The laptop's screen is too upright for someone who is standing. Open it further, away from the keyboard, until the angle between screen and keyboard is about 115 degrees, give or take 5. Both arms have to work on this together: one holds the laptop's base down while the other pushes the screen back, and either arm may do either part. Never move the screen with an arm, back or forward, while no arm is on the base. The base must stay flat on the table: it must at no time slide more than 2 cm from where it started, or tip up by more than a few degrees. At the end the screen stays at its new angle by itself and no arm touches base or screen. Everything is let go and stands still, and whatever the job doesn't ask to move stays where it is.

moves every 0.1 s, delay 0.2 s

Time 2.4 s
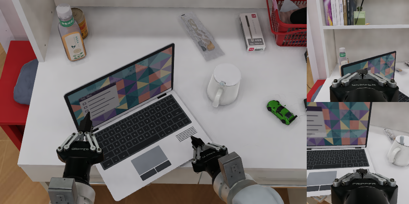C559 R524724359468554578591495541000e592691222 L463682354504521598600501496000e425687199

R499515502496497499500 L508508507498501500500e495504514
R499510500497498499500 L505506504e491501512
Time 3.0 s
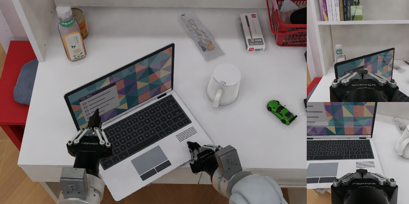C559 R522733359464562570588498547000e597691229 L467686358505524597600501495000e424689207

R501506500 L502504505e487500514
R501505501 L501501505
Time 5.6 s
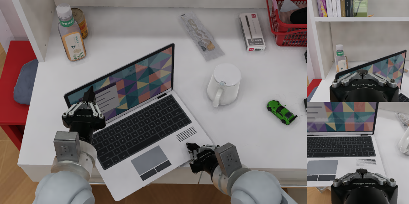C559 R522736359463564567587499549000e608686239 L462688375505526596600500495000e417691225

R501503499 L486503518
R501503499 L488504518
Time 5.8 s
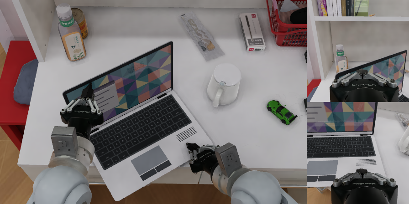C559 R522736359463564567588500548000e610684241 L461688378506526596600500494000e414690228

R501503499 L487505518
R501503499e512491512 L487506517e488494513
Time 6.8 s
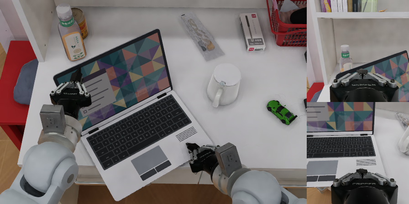C559 R522736359463564567587500548000e617679248 L453692391505526596600500495000e408687239

R501497499502500500500 L504492480
R501491499504500502500e512489504 L505488474502500500500
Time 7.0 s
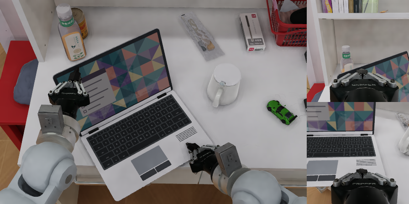C559 R522736359463564567587499549000e618677250 L452692391505525597600500495000e406686239

R501478498505500503540e515485503 L504479471503500500540
R501469499505499502540 L502477470504500500540
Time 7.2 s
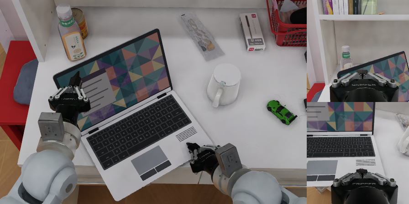C559 R522736359463563568587499549000e619677250 L453691387505524597600500495000e405686236

R499463498506499503540 L501472471504500500540
R501464496506500503540 L500472472503500500540
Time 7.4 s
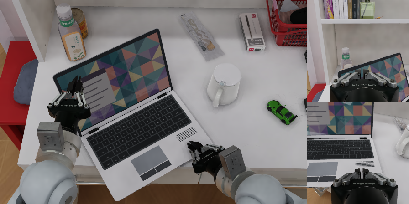C559 R523731359462560570587499549017e623673250 L454686380505521598600500495016e403685230

R502471494506500503540 L499475479503500500540e488489485
R501475494506500504540 L499481484503500500540e489490489
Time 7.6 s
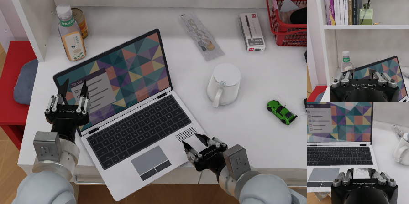C559 R523724358460556573587499549044e625671249 L454681375505519598600500495044e401683226

R501487496503500502536 L499490492502500500537
R500495498501500500523 L500497497501500500523
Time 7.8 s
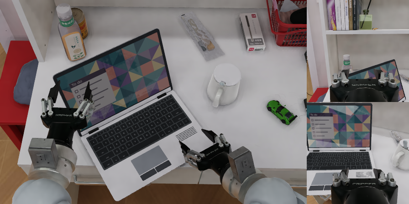C559 R523719357459552575587499549072e627669248 L454677371505517598600500495071e399681223

R500498501500500500511 L498499500500500500512
R500498501
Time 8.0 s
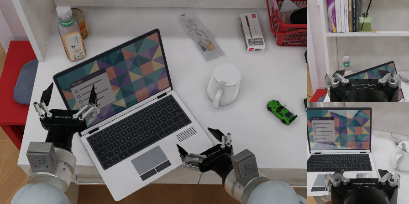C559 R524717356458551576587499549095e628668247 L454675369505516599600500495094e398680222

R500498501
R500498501
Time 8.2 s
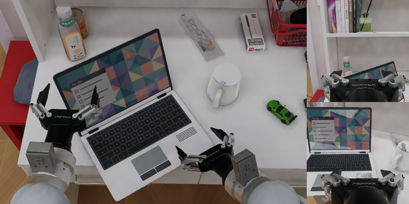C559 R524717356458551575587499549101e628668247 L454675369505516599600500495101e398680222

R500498501
R500498501
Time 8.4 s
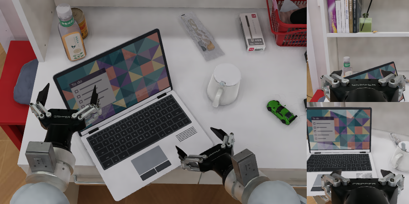C559 R524717356458551575587499549101e628668247 L454675369505516599600500495101e398680222

hold
hold
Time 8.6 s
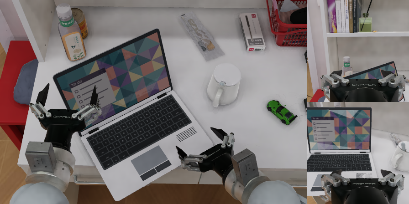C559 R524717357458551575587499549101e628668247 L454675369505516599600500495101e398680222

hold
hold
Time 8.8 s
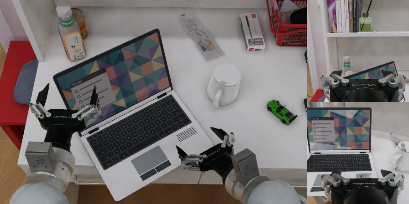C559 R524717357458551576587499549101e628668247 L454675369505516599600500495101e398680222

hold
hold
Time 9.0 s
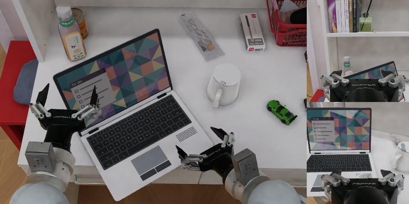C559 R524716357458551576587499549101e628668247 L454675369505516599600500495101e398680222

hold
hold
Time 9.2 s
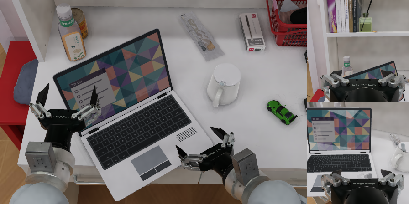C559 R524716357458551576587499549101e628668247 L454675369505516599600500495101e398680222

hold
hold
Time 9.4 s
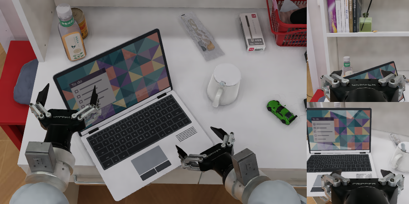C559 R524716357458551576587499549101e628668247 L454675369505516599600500495101e398680222

done
